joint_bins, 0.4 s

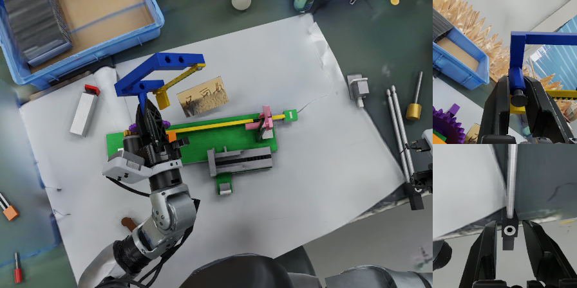R joints 19 -71 -38 -9 36 89 47, 101 -390 64, 8 -1 -100, -17 -99 -1, 25. L joints -44 34 -51 -27 -58 -31 65, 347 61 217, 100 -2 7, -7 -68 73, 14. Camera 155 4 824, 17 -5 -98, -30 -95 0

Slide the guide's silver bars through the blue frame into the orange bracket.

127 129 130 128 128 127 127 79 128 128 128 128 128 128 128 0
